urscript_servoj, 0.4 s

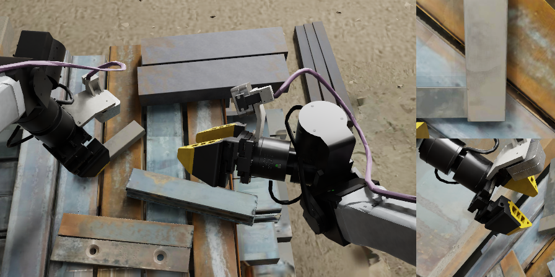R joints 25 106 50 47 -52 39, 356 32 182, 22 97 -9, 66 -22 -72, 94. L joints -3 114 88 -55 10 38, 406 228 73, 13 -17 -98, -68 -73 4, 71. Camera 48 9 735, 50 1 -86, 1 -100 0
servoj([0.4387, 1.8487, 0.8803, 0.8197, -0.9030, 0.6877]) # right
rq_move(1) # right
servoj([-0.0592, 1.9966, 1.5317, -0.9617, 0.1705, 0.6718]) # left
rq_move(62) # left

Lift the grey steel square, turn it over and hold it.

servoj([0.4189, 1.8804, 0.9228, 0.9400, -0.9385, 0.7687]) # right
servoj([-0.0586, 1.9932, 1.5545, -0.9491, 0.1617, 0.6738]) # left
rq_move(61) # left
